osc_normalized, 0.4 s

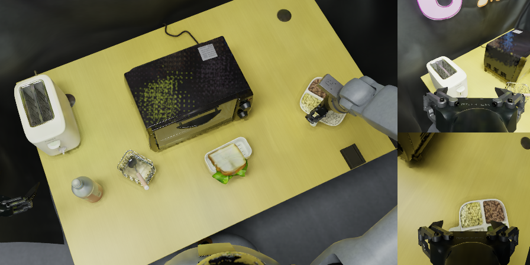R 530 -389 100, 33 5 -94, 70 -69 21, 102. L 305 476 317, 77 -28 -57, -36 -93 -3, 102. Camera 84 35 1249, 31 -2 -95, -7 -100 0

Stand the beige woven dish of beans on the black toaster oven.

[-0.012, -0.004, -0.156, -0.001, 0.003, 0.014, -0.12, 0.000, 0.000, 0.000, 0.000, 0.000, 0.000, -1.00]
